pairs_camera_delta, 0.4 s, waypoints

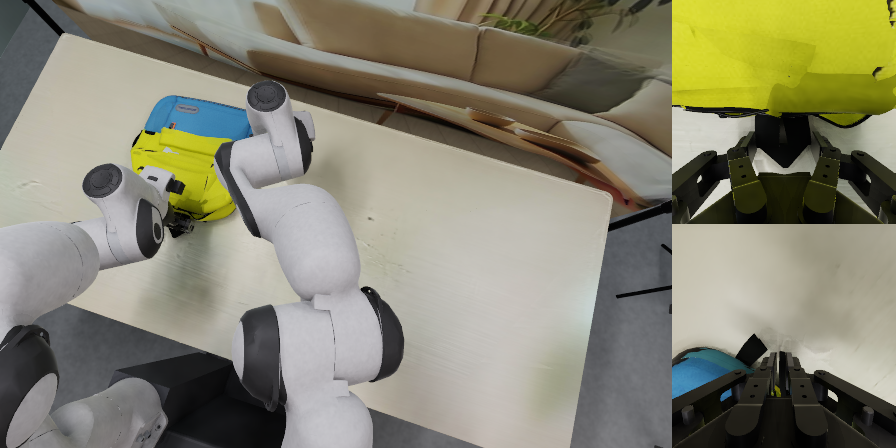R -145 -167 1035, -6 19 98, 20 96 -17, 9. L -403 2 1012, 0 24 97, 95 30 -8, 55. Camera 1003, 0 -24 -97

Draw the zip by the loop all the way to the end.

R: position x=+2 y=-14 z=-6 rotation rx=+0.9 ry=-0.5 rz=+0.5 grip=-9 | L: position x=+0 y=+1 z=+0 rotation rx=-0.2 ry=-0.2 rz=-0.2 grip=-40
